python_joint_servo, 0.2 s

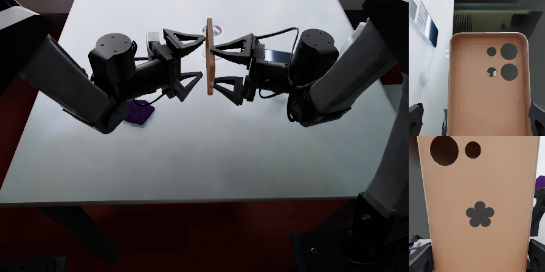R joints 12 113 34 78 -62 90, 343 -85 165, 28 96 -1, -2 0 -100, 79. L joints -35 123 52 70 27 -90, 384 -54 153, 46 -89 -3, 3 -1 100, 90. Camera -88 3 566, 55 -10 -83, -10 -99 5
right.servo_j([0.218, 1.971, 0.596, 1.357, -1.075, 1.568])
right.gripper.move(0.079)
left.servo_j([-0.612, 2.154, 0.907, 1.220, 0.475, -1.576])
left.gripper.move(0.090)

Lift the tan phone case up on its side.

right.servo_j([0.220, 1.973, 0.590, 1.357, -1.095, 1.574])
right.gripper.move(0.074)
left.servo_j([-0.614, 2.148, 0.909, 1.231, 0.466, -1.574])
